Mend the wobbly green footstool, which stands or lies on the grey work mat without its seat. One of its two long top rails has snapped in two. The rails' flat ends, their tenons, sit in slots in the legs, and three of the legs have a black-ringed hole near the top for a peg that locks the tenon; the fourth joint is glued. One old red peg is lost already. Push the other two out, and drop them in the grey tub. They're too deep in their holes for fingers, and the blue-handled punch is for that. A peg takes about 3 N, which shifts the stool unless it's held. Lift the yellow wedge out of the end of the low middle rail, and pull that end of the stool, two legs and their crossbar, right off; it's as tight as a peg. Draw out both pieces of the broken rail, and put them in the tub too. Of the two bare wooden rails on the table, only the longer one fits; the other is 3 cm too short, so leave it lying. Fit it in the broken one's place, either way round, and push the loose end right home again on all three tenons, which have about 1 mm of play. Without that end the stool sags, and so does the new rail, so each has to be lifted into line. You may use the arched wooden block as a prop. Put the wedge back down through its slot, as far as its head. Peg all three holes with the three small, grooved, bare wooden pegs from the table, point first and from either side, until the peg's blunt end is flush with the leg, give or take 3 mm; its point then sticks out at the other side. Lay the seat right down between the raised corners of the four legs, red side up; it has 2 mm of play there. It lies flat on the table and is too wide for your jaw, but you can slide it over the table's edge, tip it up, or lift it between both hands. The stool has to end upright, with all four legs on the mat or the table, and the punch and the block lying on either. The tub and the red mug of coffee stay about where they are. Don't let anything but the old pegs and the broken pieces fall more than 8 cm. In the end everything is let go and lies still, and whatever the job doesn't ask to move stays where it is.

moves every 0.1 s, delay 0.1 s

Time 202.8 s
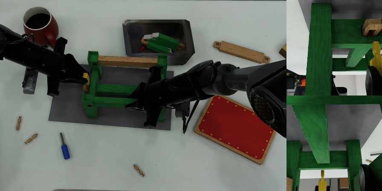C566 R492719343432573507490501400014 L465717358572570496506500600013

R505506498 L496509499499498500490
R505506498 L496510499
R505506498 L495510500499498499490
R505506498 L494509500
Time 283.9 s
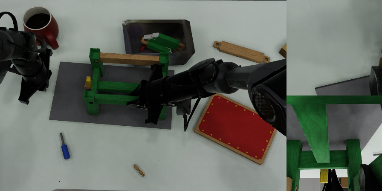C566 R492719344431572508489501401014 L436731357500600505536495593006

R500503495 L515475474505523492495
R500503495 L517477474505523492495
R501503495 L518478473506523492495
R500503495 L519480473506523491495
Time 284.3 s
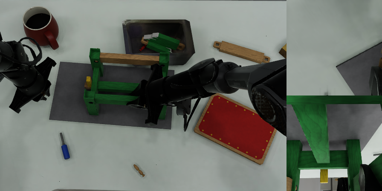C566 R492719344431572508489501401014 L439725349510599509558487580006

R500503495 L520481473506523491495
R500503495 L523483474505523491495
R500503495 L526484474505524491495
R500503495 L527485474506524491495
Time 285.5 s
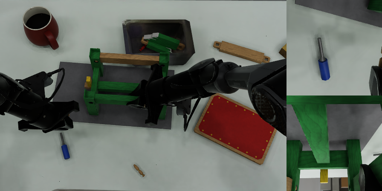C566 R492719344431572508489501401014 L458718328540591508590460517006

R500503495 L528499490501515492495
R500503495 L525499492501512493495
R501503495 L521497498501509494495
R500503495 L518496502501506494495
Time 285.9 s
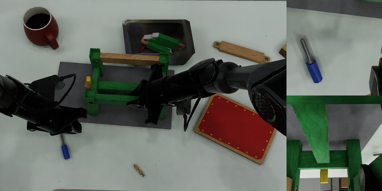C566 R492719344431572508489501401014 L463719326544590504590456504006

R500503495 L516496505500505494495
R500503495 L516496505500505494495
R500503495 L516496504500506495495
R500503495 L515495502500506495495
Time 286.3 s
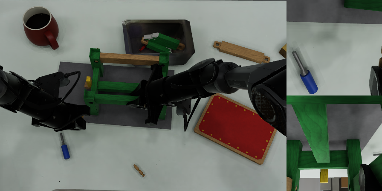C566 R492719344431572508489501401014 L465720329546589504589454501006

R500503495 L514495499499505496495
R500503495 L512494497499504496495
R500503495 L511494496498503496495
R500503495 L510494495498502496495
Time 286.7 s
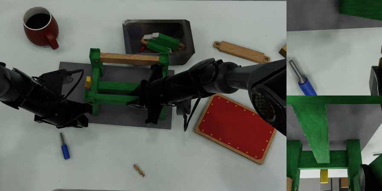C566 R492719344431572508489501401014 L466720330546589503589454497006

R501503495 L510494496498502496495
R501503495 L510495495498502496495
R500503495 L508495496499502497495
R500503495 L506497498
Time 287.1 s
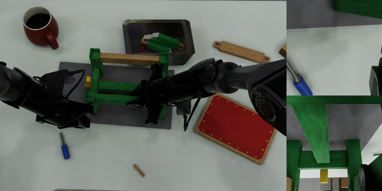C566 R492719344431572508489501401014 L467719329548588501588452497006

R501503495 L503498500
R500503495 L501498501
R500503495 L500499501
R500503495
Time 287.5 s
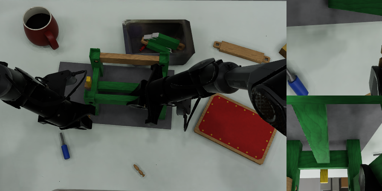C566 R492719344431572508489501401014 L468719328549587500587451496006

R500503495
R500503495
R500503495
R500503495
R500503495 L500499503
R500503495 L500498505
R500503495 L501498507
R501503495 L501498507
R500503495 L501499506
R500503495 L501500505500502500495
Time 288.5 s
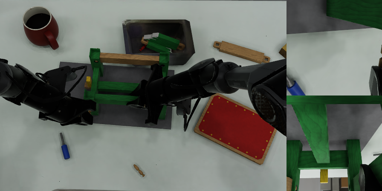C566 R492719344431572508489501401014 L469718331550587501587451497006

R500503495 L500501502
R500503495 L500502500
R500503495 L500503498
R500503495 L499503498
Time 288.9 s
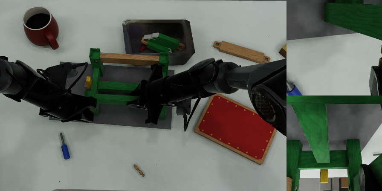C566 R492719344431572508489501401014 L469717333550587502587450496006

R500503495 L499503498
R501503495 L500503498
R501503495 L499503498
R500503495 L499502498
R500503495
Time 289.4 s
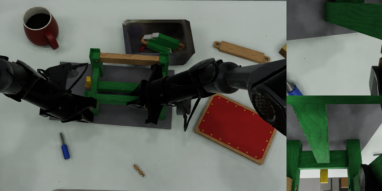C566 R492719344431572508489501401014 L469718332550587501587450495006

R500503495
R500503495
R500503495
R500503495
R500503495 L499500502
R500503495 L498500504
R500503495 L498500505
R500503495 L499500505
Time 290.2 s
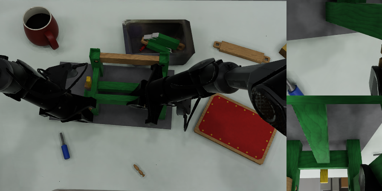C566 R492719344431572508489501401014 L469718333550587500587450495006

R500503495 L500500506
R500503495 L500500509
R500503495 L500500508
R500503495 L499499509
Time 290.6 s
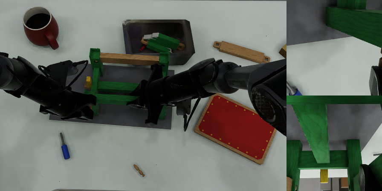C566 R492719344431572508489501401014 L469718334550587499586450495006

R500503495 L499500511
R500503495 L499500512
R500503495 L499500515
R500503495 L500500518503498501495
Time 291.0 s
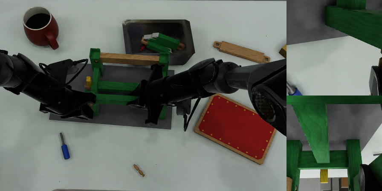C566 R492719344431572508489501401014 L469718334551586497586449496006

R500503495 L500500519503498501495
R500503495 L500500517504498501495
R500503495 L501501517505498501495
R500503495 L500501513504498501495
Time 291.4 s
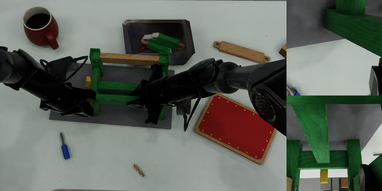C566 R492719344431572508489501401014 L469718336551586496586449496006

R500503495 L500501509503499501494
R500503495 L500500507503499501495
R500503495 L500500505
R500503495 L500500503
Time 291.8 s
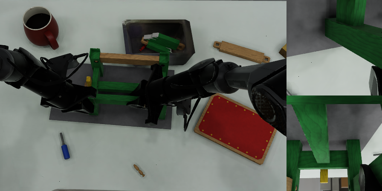C566 R492719344431572508490501401014 L469718338551586498586449495006

R500503495 L500500503
R500503495 L499500502
R500503495 L500500502
R500503495 L500500502
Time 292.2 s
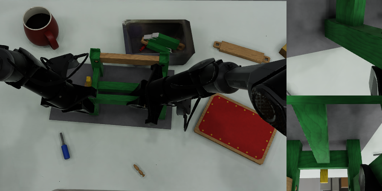C566 R492719344431572508490501401014 L469718338551586498586449495006

R500503495 L500500502
R500503495 L499500502
R500503495 L499500502
R500503495 L500500502
R500503495 L500500502
R500503495 L499500502500499501514
R500503495 L499500502500499501514
R500503495 L500500502500499501511
R500503495
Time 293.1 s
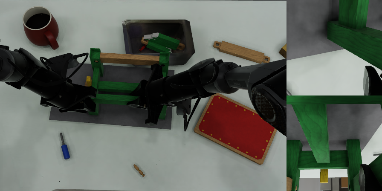C566 R492719344431572508489501401014 L469718339550587500586450495018

R500503495 L501498500
R500503495
R500503495
R500503495
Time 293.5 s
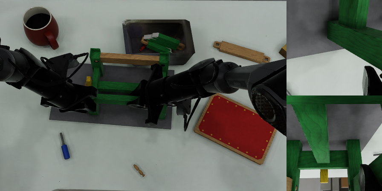C566 R492719344431572508489501401014 L469718339550587500587450496019

R500503495
R500503495 L500499495
R500503495 L501499490
R500503495 L501499489
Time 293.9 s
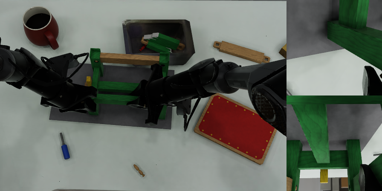C566 R492719344431572508489501401014 L469718339549587500587451496019

R500503495 L501500486
R500503495 L501501482
R500503495 L501501480
R500503495 L501501481498502499500
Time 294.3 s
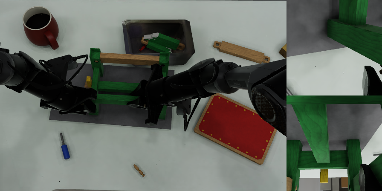C566 R492719344431572508489501401014 L469718337549587502587451496019

R500503495 L502502485502500499500
R500503495 L502503489507497498500
R500503495 L503504491508496498500
R500503495 L503503492508495499500
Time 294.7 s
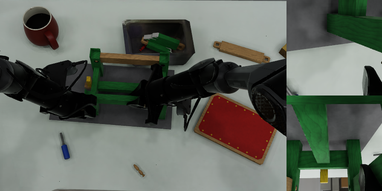C566 R492719344431572508489501401014 L469719335550587507587451495019

R500503495 L502502493505497499500
R500503495 L501501492
R500503495 L501501492
R500503495 L501501490
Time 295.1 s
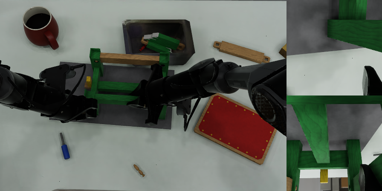C566 R492719344431572508489501401014 L469719336549586516587451496019

R500503495 L501501490
R500503495 L501501489
R500503495 L501500492
R500503495 L502499495
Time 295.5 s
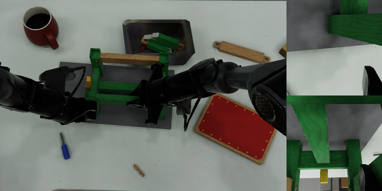C566 R492719344431572508489501401014 L469720334549586515587451496019

R500503495 L502499498
R500503495 L502499499
R500503495 L502499499
R500503495
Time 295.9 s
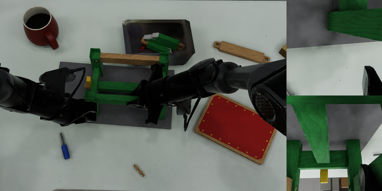C566 R492719344431572508489501401014 L469719334550586514587450496019

R500503495
R500503495
R500503495
R500503495 L500500500500500500487
R500503495 L500500500500500500487
